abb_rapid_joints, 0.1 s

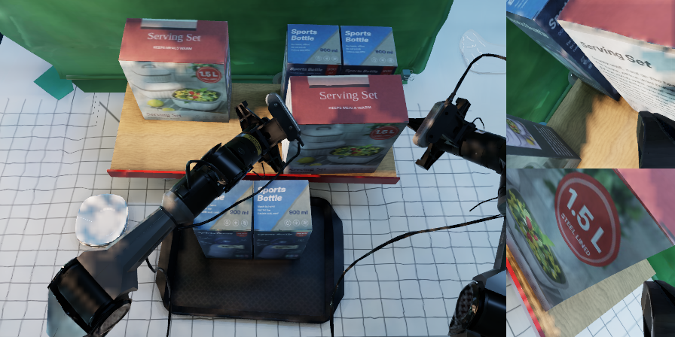R joints -23 92 -81 55 59 -109, 435 -309 281, 67 46 -58, 73 -52 44, 0. L joints -42 104 -98 19 36 12, 426 -31 280, 71 -39 -58, -69 -55 -47, 0. Camera -2 6 964, 44 1 -90, 1 -100 0
T_ROB_R: MoveAbsJ [-22.5,92.0,-81.2,54.9,59.4,-109.2], vmax, fine, tool0;
T_ROB_R: g_MoveTo 0.0;
T_ROB_L: MoveAbsJ [-42.3,103.5,-98.1,18.8,36.5,12.2], vmax, fine, tool0;
T_ROB_L: g_MoveTo 0.0;

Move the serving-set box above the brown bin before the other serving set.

T_ROB_R: MoveAbsJ [-20.3,94.9,-84.4,54.1,56.4,-107.4], vmax, fine, tool0;
T_ROB_L: MoveAbsJ [-40.1,106.8,-102.5,15.1,36.6,16.1], vmax, fine, tool0;
